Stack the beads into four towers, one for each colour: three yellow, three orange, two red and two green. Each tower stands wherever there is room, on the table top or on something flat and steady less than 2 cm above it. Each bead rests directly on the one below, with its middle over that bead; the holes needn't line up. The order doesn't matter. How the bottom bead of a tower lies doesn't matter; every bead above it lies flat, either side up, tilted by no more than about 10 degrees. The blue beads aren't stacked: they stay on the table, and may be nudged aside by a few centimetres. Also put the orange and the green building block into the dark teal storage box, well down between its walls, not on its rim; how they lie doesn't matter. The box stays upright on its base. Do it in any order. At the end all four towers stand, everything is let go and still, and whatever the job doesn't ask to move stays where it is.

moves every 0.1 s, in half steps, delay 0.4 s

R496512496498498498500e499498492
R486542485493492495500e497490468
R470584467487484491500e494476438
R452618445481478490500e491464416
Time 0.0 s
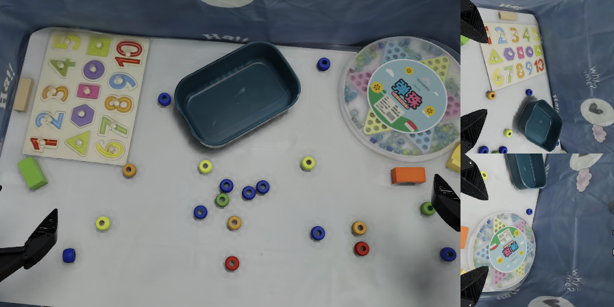C575 R592664291483557580598500521093e571655174 L425666279529559576593502463093e421626148

R436636422479474492500e490450403
R422638404481474496500e489438399
R416628390482476500500e490430405
R418606388484478504500e492432420
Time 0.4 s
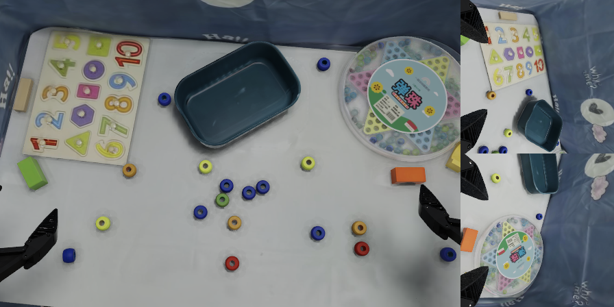C575 R588674288480562576596495529093e571652166 L425666279529559576593502463093e421626148

R432578403488484505500e494442438
R457548434492490505500e496462462
R483520470494496503500e501484486
R497506492
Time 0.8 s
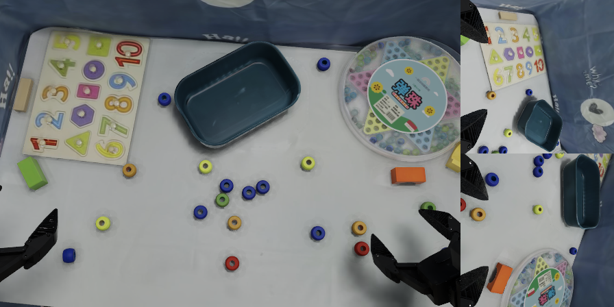C575 R573698270470570565589496546093e569642149 L425666279529559576593502463093e421626148

hold
hold
hold
hold
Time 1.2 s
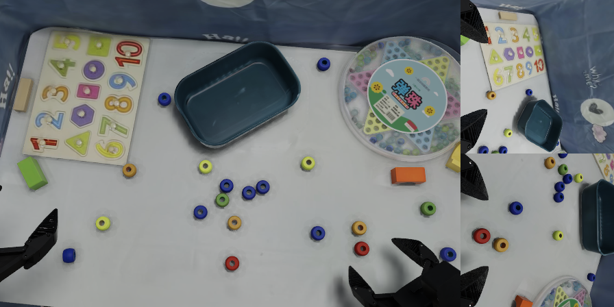C575 R566706259464572560586500551093e568635141 L425666279529559576593502463093e421626148

R504514504500500500460
R511528507500500500460
R509538505500500500460e541498508
R502538504502500500477e551492505
R499536494500498500492
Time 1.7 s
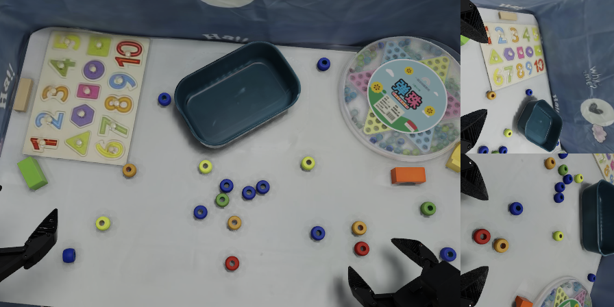C575 R566707259464572559586500551090e569635142 L425666279529559576593502463093e421626148

R499536492
R500522498498500500488
R500512502500500500488e533492505
R500504504500500500472e532490503
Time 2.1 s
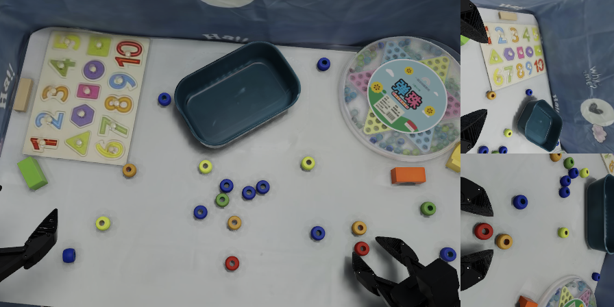C575 R567713261464571560586500551049e575635143 L425666279529559576593502463093e421626148

R499506494498500498477
R498502496500500500485
R500500498500500500491
R500502498498500500491
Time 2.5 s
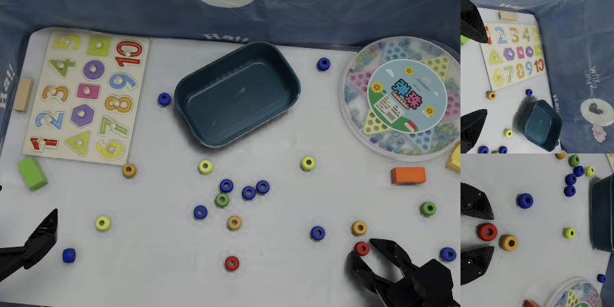C575 R567717261464571560586500551037e578635144 L425666279529559576593502463093e421626148

R500500500500500500491
R500482500
R502464500
R500438500
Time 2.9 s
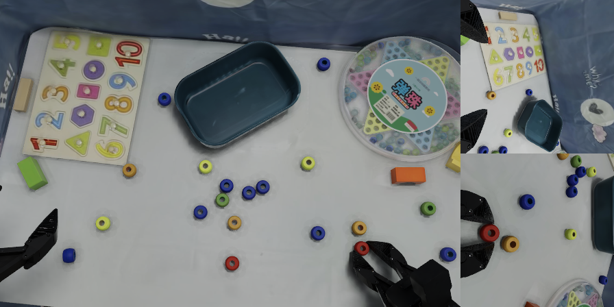C575 R567718260464572560586500551027e579634144 L425666279529559576593502463093e421626148

R500422502e520472484
R500414502e523470486
R502416502
R500448500
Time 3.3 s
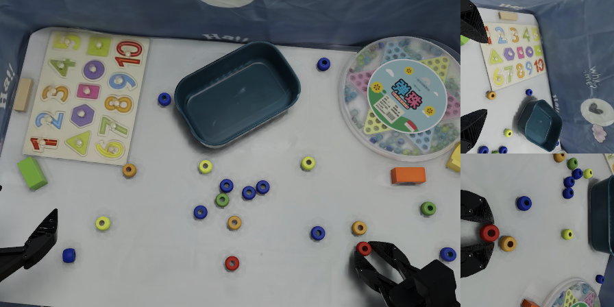C575 R567713260464572559586500552027e580632143 L425666279529559576593502463093e421626148

R502482502
hold
hold
hold
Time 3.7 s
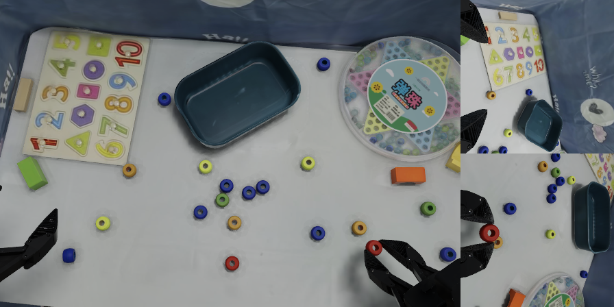C575 R567697260464572560586500551027e582628140 L425666279529559576593502463093e421626148

hold
R483500506500496502490e501508508
R439504516503480508490e505530526
R382508528507458511490e509554549
R340512527507438513490e514570573
R316512511507424511490e515576591
R324516490506416503490e516572601
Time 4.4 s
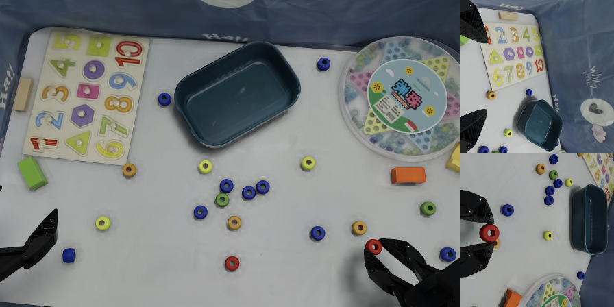C575 R564697261461571558584501554027e582629142 L425666279529559576593502463093e421626148

R348524466505414493490e517560603
R387530453505422487490e516546595
R429530455501438486490e512530575
R467520471501462488490e507518550
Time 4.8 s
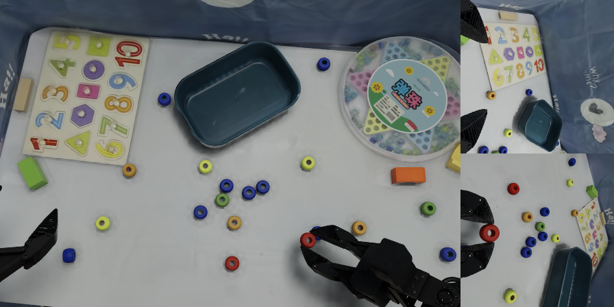C575 R532700262434566536550503587027e585641155 L425666279529559576593502463093e421626148

R487508493502484496490e504506522
hold
hold
hold
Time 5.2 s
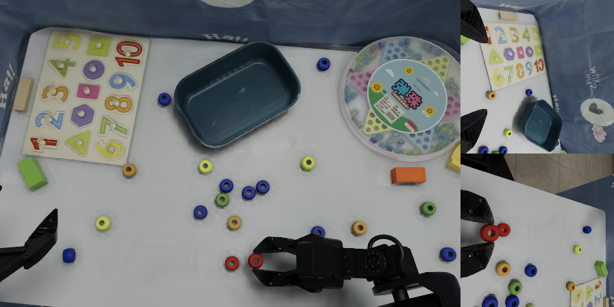C575 R512706253430571501503501600027e587650171 L425666279529559576593502463093e421626148

hold
R484508500
R470514499
R466516500
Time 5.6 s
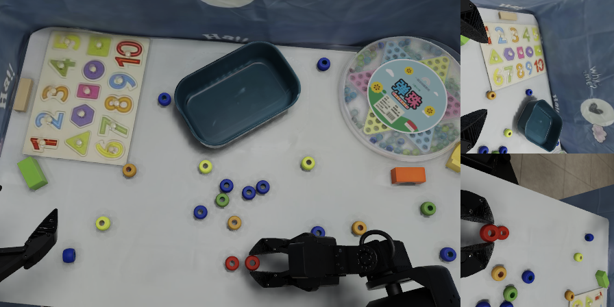C575 R511706252430572499498500600027e587651174 L425666279529559576593502463093e421626148

R472512501
R478510502
R482508502
R486508501
R488506501
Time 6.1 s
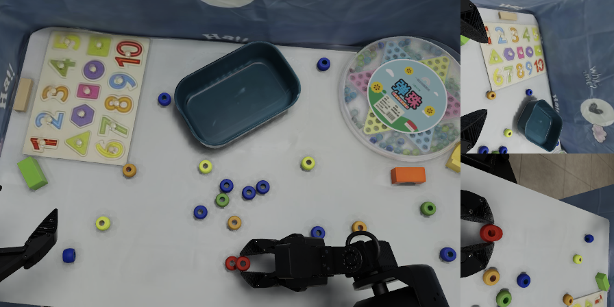C575 R506709252430572498498500600027e585652175 L425666279529559576593502463093e421626148

R490504503
R494506503
R496508502
R496510502
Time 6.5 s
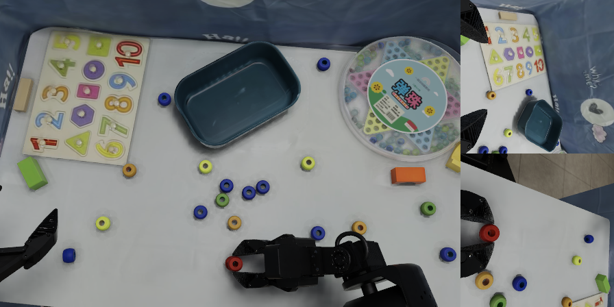C575 R503711252430572498498500600027e583653175 L425666279529559576593502463093e421626148

R496506502502502500524
R498502502502502500524
R498500500500500500520
R498500500500500500508
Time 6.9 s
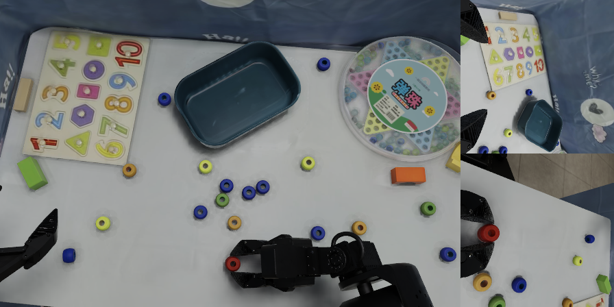C575 R502712252430572498498501600027e583653176 L425666279529559576593502463093e421626148

hold
hold
hold
hold
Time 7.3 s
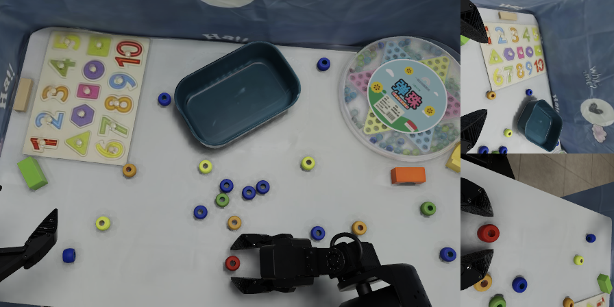C575 R502713252431572499498500600049e582653175 L425666279529559576593502463093e421626148

R500480500
R500458500
R525452507500506500500
R552462515500512500500
R556474514500510500500
R558484514500512500500
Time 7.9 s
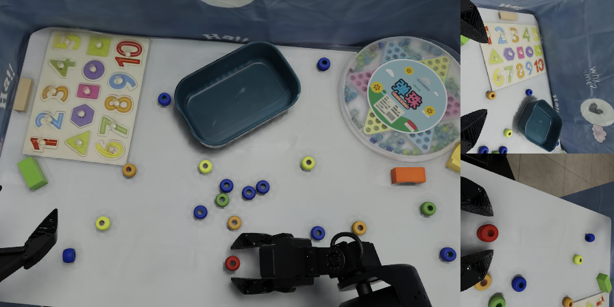C575 R502710252431572499499500600050e583653175 L425666279529559576593502463093e421626148

R568490517500518500500
R572494519500520498500
R572496519500518498500
R575498520500518500500
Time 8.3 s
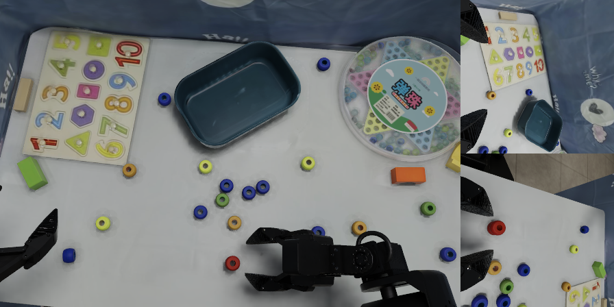C575 R510703255430572503505500600050e585651172 L425666279529559576593502463093e421626148

R575500520500520498500
R576502518500520498500
R572500519500520500500
R574504518500520500500
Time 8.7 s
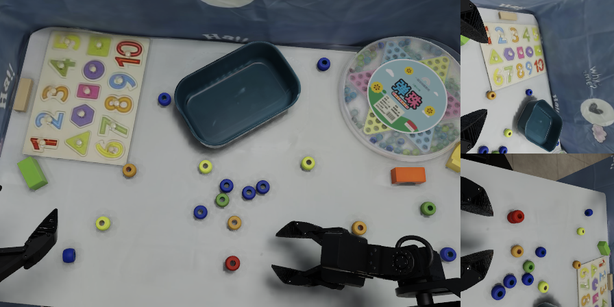C575 R522701258431572511517501599050e587648168 L425666279529559576593502463093e421626148

R572504519500518500500
R574506518500520498500
R572506519500520498500
R566510517500518500500
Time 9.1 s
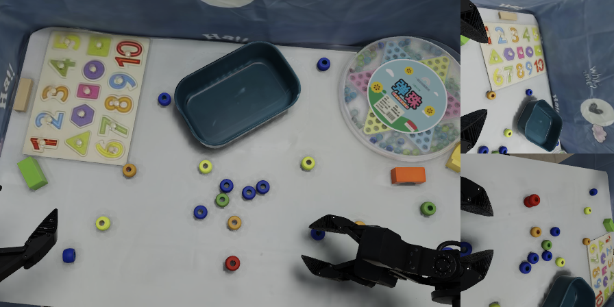C575 R538701263434572522532500595050e588646163 L425666279529559576593502463093e421626148

R560514516500516500500
R552514513500514500500
R539510510500512500500
R525504507500508500500
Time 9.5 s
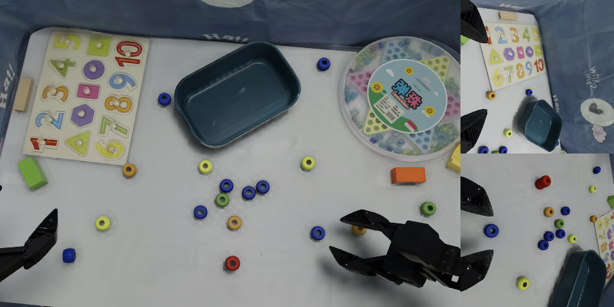C575 R552702266438572530544500590050e587645162 L425666279529559576593502463093e421626148

R517508506500506500500
R515514505500506500500
R513514505
R513510505500504500500
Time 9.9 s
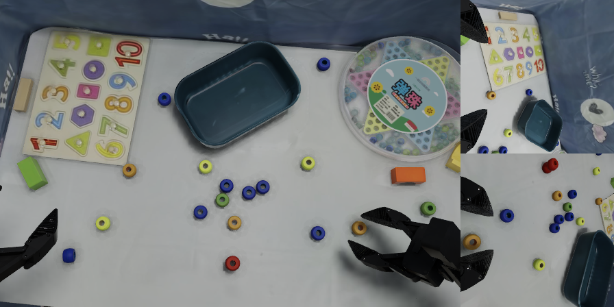C575 R561705269441572536552500586050e587645161 L425666279529559576593502463093e421626148

R511506505
R509506505502504500500
R509506505
R508508503500504502500
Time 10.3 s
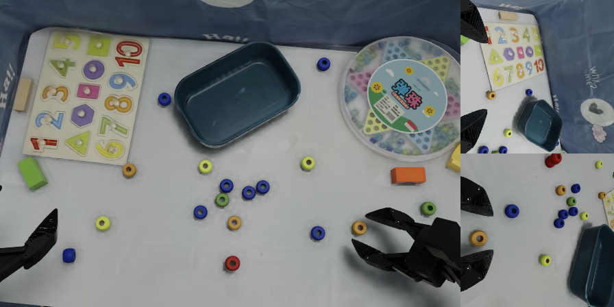C575 R563708269442572537555500584050e586645161 L425666279529559576593502463093e421626148

R508506503
R504502504
R502498504
R502498504
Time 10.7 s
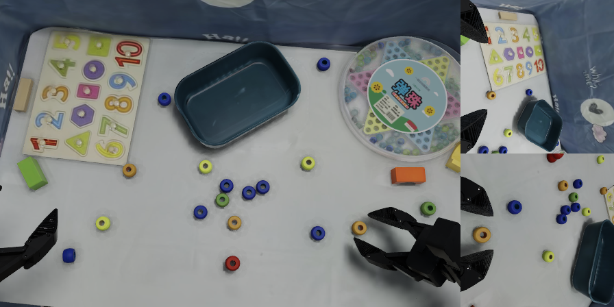C575 R565709270443572539556500583050e586646161 L425666279529559576593502463093e421626148

R502498504
R502496502
R500498502
hold
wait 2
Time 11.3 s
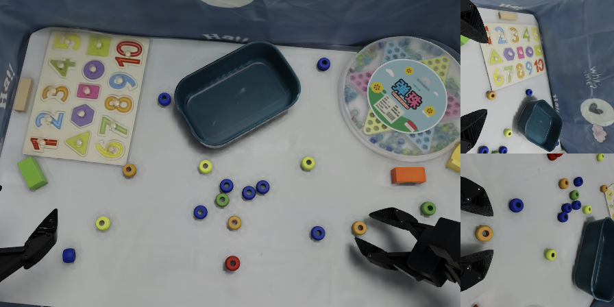C575 R566710270443572540557500582050e585646162 L425666279529559576593502463093e421626148

R498516500
R496534498
R496540496
R496534496
R500522500500500500486
R500514500500500500486
R500506500500500498470
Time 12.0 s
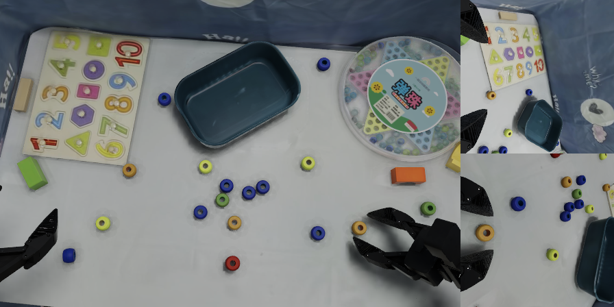C575 R565714270443572540557500582050e585646162 L425666279529559576593502463093e421626148

R500502500500500498477e508496499
R500500500500500500484
R500502496498500500491
R500504496498500500491
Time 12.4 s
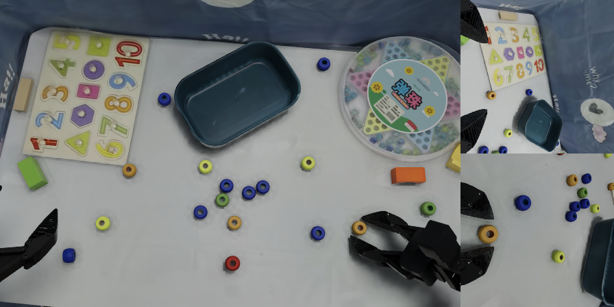C575 R565718270443572540557500582037e585647163 L425666279529559576593502463093e421626148

R500502498500500500491
R496476498
R492452499500496500490
R466448504502490500490
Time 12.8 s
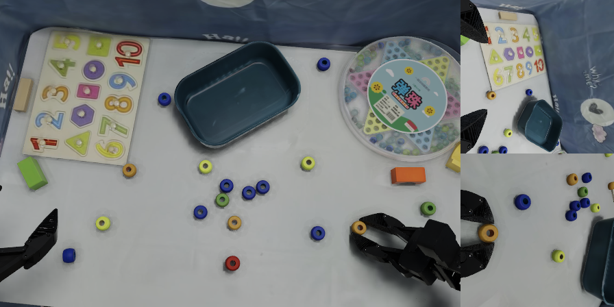C575 R565718270443572540557500582027e586646163 L425666279529559576593502463093e421626148

R446462504500488500490
R432468501500484500490
R458478504502490500490
R456486505502490500490
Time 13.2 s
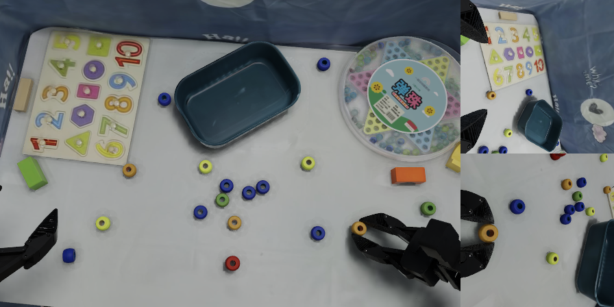C575 R563712270442572539556500583027e586646162 L425666279529559576593502463093e421626148

R442494502500488500490
R424488504502484500490
R446492504500488500490
R446494504500488502490
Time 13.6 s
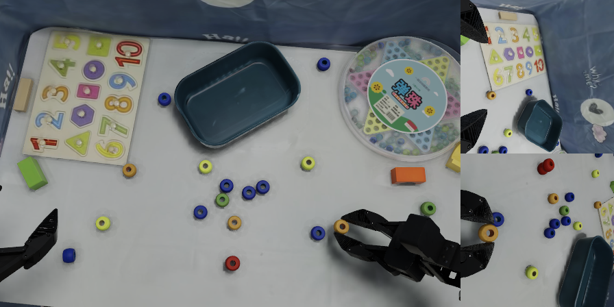C575 R553707270439572534549500587027e586646163 L425666279529559576593502463093e421626148

R438498506502486500490
R426498504502484500490
R446496504500490500490
R446498504500490500490
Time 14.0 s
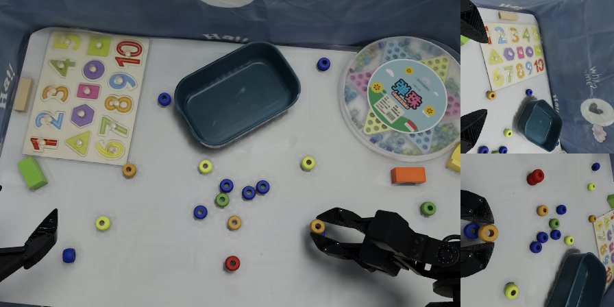C575 R541706270437572528541501591027e586648167 L425666279529559576593502463093e421626148

R440500504502486500490
R438500502500486502490
R452502503500490500490
R470502503
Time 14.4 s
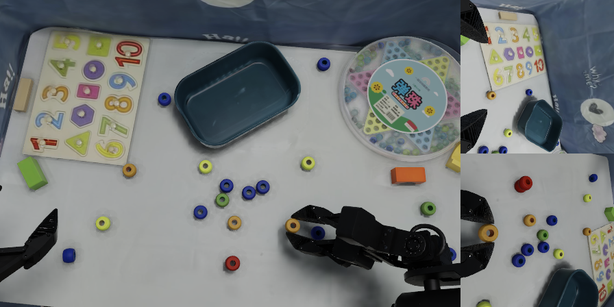C575 R529706270435572523533500594027e585651171 L425666279529559576593502463093e421626148

R476504502500494500490
R478508502
R480506504500496500490
R482506502500496502490
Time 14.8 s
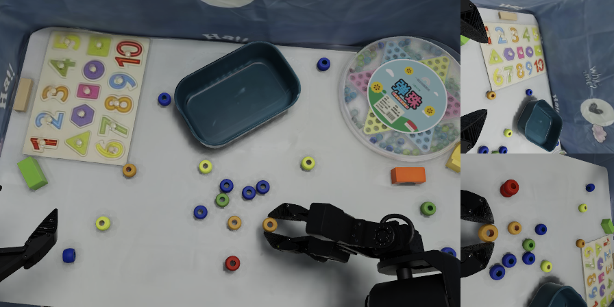C575 R518707270433572518526500597027e583653176 L425666279529559576593502463093e421626148

R486504503502496500490
R488504503
R490502503500498500490
R490504503e507500513
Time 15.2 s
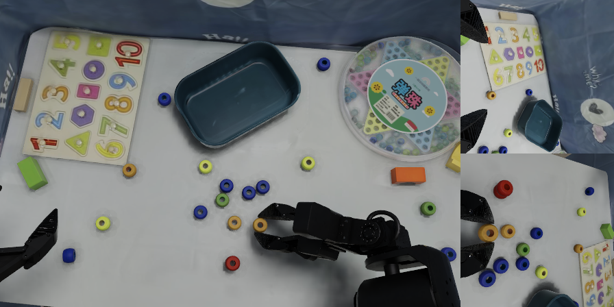C575 R514708270432572515523500597027e582654179 L425666279529559576593502463093e421626148

R490504503500496500490e507500513
R494504503
hold
hold
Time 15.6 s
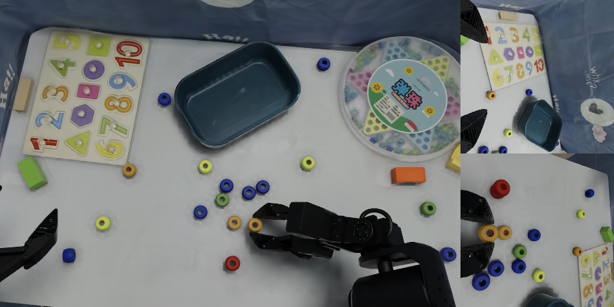C575 R512709270432572514521500598027e581655180 L425666279529559576593502463093e421626148

hold
hold
hold
hold
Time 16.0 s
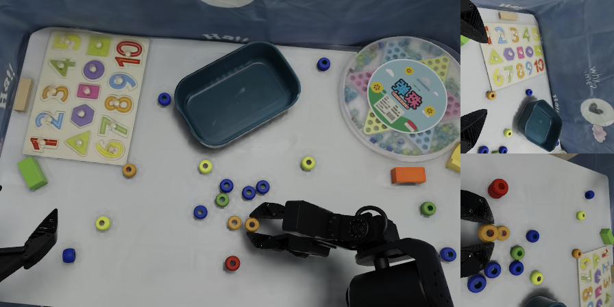C575 R511710271432572513519500598027e582655182 L425666279529559576593502463093e421626148

hold
R484502504
R472504505
R468504505
R476504504
R480502504
R482502504
R486502503e507500511
R490502503e511498511
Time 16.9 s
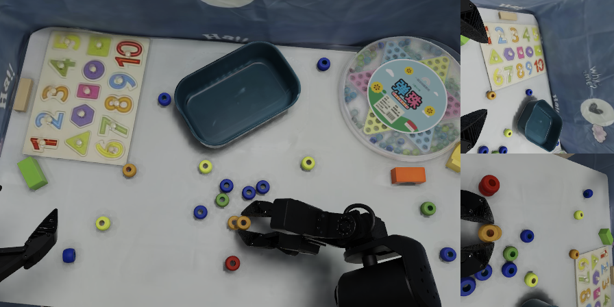C575 R506711272432572513519500598027e579656183 L425666279529559576593502463093e421626148

R496504500
R498508500
R500512498
R500508500500500500524
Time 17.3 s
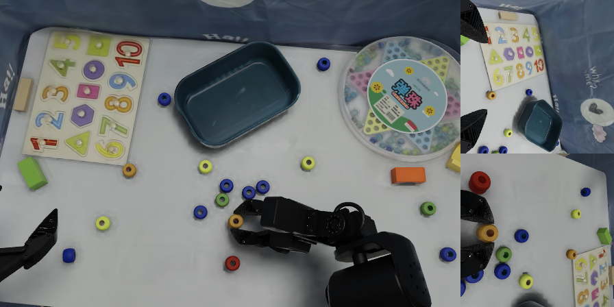C575 R503711272432572513519500598027e579657185 L425666279529559576593502463093e421626148

R498504498500500500524
R498500498500500500520
R500500500500500500508e510498503
Re510498503
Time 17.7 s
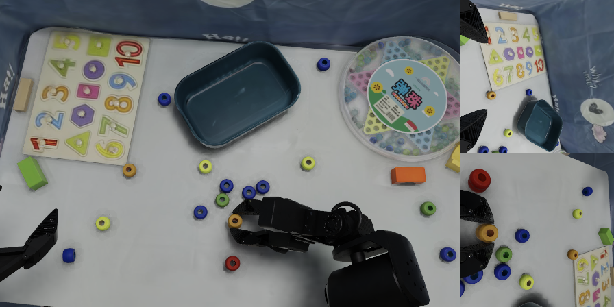C575 R503713273432572513519500598029e579657186 L425666279529559576593502463093e421626148

hold
hold
hold
hold
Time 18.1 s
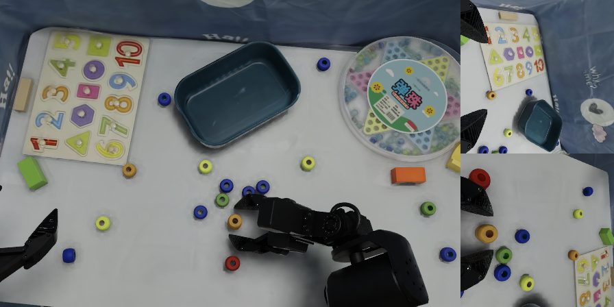C575 R502713272432572513519500598050e580657186 L425666279529559576593502463093e421626148

R500490498
R500480498
R500472500500502500500
R500468500500504500500
R511466511500510502500
R524468520500516502500
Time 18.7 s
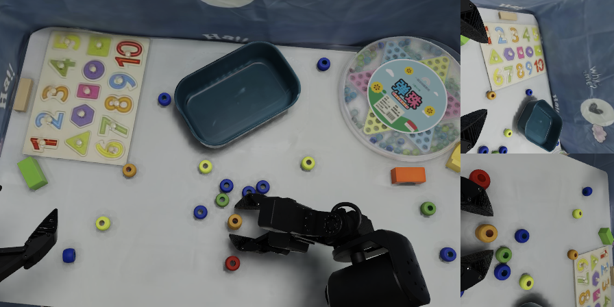C575 R502711272432572513519500598050e580657186 L425666279529559576593502463093e421626148

R537476530500528500500
R542484534500536500500
R544490534500538500500e485498475
R546494535500538500500e488498479
